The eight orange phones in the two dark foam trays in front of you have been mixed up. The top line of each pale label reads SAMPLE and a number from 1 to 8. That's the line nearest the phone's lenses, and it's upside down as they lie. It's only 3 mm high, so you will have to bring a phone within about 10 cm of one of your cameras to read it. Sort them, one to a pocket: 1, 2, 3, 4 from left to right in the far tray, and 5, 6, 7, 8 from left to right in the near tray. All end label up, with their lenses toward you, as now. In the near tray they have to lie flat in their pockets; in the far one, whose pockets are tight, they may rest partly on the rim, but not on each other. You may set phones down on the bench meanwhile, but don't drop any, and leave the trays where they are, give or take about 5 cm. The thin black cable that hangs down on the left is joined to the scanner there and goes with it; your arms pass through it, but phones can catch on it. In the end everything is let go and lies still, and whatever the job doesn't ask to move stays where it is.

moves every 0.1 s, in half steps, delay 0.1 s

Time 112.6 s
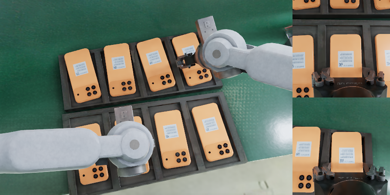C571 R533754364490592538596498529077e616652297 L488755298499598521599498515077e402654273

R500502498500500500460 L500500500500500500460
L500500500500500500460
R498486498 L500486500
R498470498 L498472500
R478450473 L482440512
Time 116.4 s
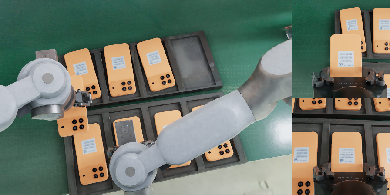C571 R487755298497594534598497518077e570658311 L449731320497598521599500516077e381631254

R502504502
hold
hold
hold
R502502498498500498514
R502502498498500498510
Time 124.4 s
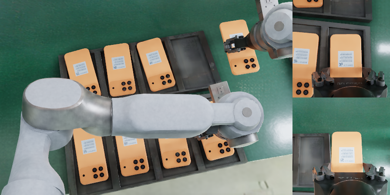C571 R563731362496594534599499517077e633621288 L545751308503598517597493523077e453661292

L503512496
L504510501
L504508501
L506510499
L506504501e505528482
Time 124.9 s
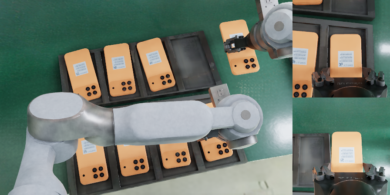C571 R563731363496594534599499517077e633621288 L544754308501599517597495523077e453668288

L506502501
L506502501
L506502501
L506502501
L506502501
L506502501
L506502501
L506502501
L506502501
L506502501
L506502501
L506502501
L506502501
L506502501500500500514
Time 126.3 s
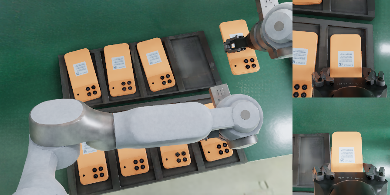C571 R563731363496594534599499517077e633621288 L545754308501599517597495523077e454672286

L506502499500500500510
L504500499500500500508e503514490
L503498496
hold
hold
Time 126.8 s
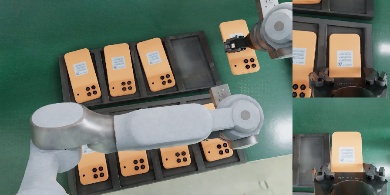C571 R563731363496594534599499517077e633621288 L545755308502599517597494523086e454673285

hold
L498486500
L498472500
L472456514502500500500e467446532
L439446528504500501500e440430538
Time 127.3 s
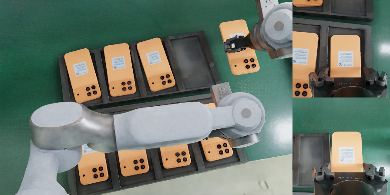C571 R563731363496594534599499517077e632620289 L544751308501599516597495524086e452672285

R482504499e486484516 L400456552510500503500
R465506501500498500490e474484527 L388470549510500503500
R424522505504492501490 L382480550510500503500
R396538509506492501490 L385482552510500503500e402446492
R381558501504490501490 L383488554508498503500e407440489
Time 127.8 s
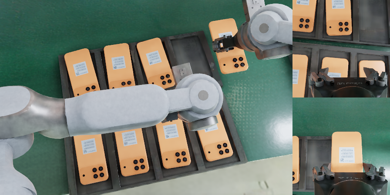C571 R552734364494593536598499518077e626620295 L518743321498597523597496525086e431660288

R386566504504492501490 L379492556508498503500
R425558501504494499490e447556535 L375498553507498505500
R458544500e471548516 L377498553509498505500
R486524500 L379500554510498503500
R496508499 L378504551508498503500
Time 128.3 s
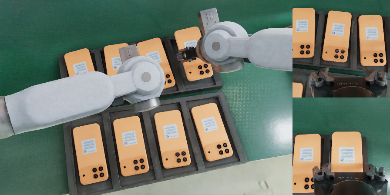C571 R533746365492592538597498524077e612630305 L487742336495595530596497526086e409649281

L377508553507498505500e441476459
L375512557507498505500
L386516550505498505500
L393520545505496505500
L429520530e481510475
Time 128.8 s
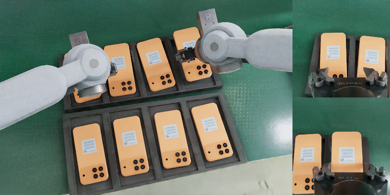C571 R532747365492592539597498524077e611631305 L459744349492593536596498527086e396644271

L451520517e489516480
L485510506
L492502503
hold
hold
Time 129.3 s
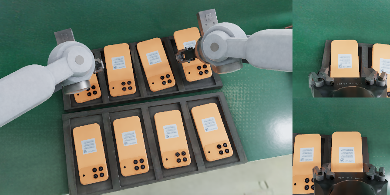C571 R532747365492592539597498524077e611631305 L451747352491593537596499528086e394646268

hold
R500512500 L496512499
R500522500 L498520500
R500526500 L498524500
R500522500 L500520500
R500516502 L500516498
R500514500 L500514498
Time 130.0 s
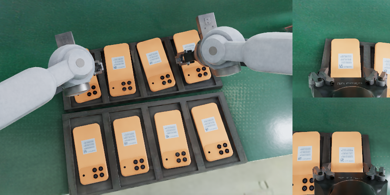C571 R532751365492592539597498523077e610633306 L451751352490592537596499528086e395647268

R500514500 L502516498
R500516500 L500516498
R500516500 L500514498
R500510500 L500508500
R500504500 L500506500
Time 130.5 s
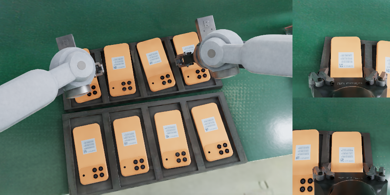C571 R532754365492592539597498523077e609635306 L451753352490592537596499528086e395648268

hold
L502502498
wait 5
R500502500500500500514 L500500500502500500460
R500502500500500500510 L500500500502500500460
R500502500500500500508 L501502496500500500460
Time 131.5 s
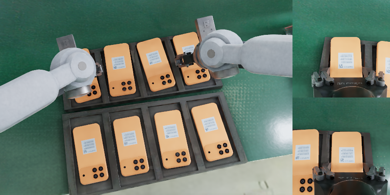C571 R532754365492592539597498523081e609635306 L451754353490592538596499528077e395649269

L499502496500500500460
L498502498500500500460
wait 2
R502488500 L498488500
R500476500 L498476500
R480452497496498499500 L506446501498510500490
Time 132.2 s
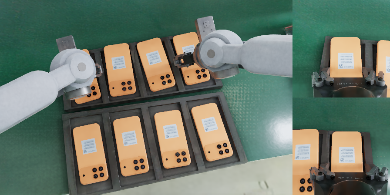C571 R532754365493592539597498524085e608634307 L450753352490592537596499528077e395648268

R458436494494498499500 L515422506496518499490
R414444492490494499500 L516430512498516500490
R385466484486492498500e422508535 L517452510498514500490
R389490488486492496500e415522532 L510478503498508500490
R407508489488496498500 L505486509
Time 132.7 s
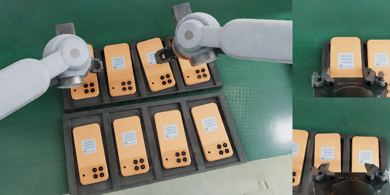C571 R516744361494595529596498527085e600632311 L453742351494594534599500516077e393642268

R442518494492498499500 L503492507
R468518499 L501492506
R490510503 L503492507
R494502499 L503492507
L501492506
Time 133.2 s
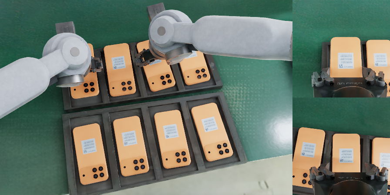C571 R505747359494597525596498529085e589636314 L453741351494594534599500516077e393642268

L501496504
hold
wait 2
R500510500
R500520500
R500526500
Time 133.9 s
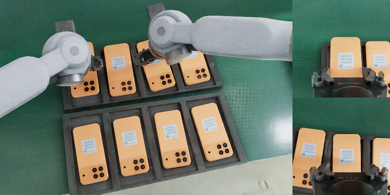C571 R505748360494597525596498529085e588636314 L453740352494594534599500516077e393642269

R502522498
R502518500
R502516500e487494504
R502516500e487492504
R504512503
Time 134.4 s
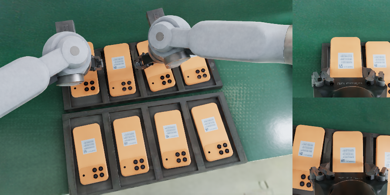C571 R505753359494597524596499529085e587638314 L453740352494594534599500516077e393642269

R504510503
R502506500
R502506498
hold
hold
